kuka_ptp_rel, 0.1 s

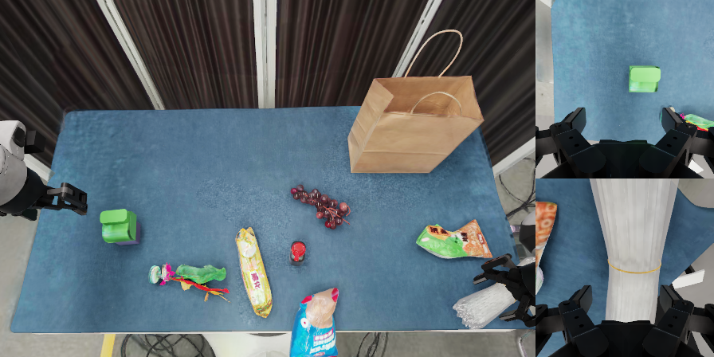R joints -22 15 -22 -144 17 135 -43, 271 -489 36, -19 33 -92, -87 -50 0, 75. L joints -5 -21 24 -147 11 127 -42, 390 386 240, 0 0 -100, 13 -99 0, 85. Camera 206 -22 857, 38 3 -92, 2 -100 -2

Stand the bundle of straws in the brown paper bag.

R: PTP_REL {A1 -1.74, A2 3.88, A3 0.38, A4 6.08, A5 0.29, A6 -5.93, A7 -0.61}
R: GRIP(74.4)
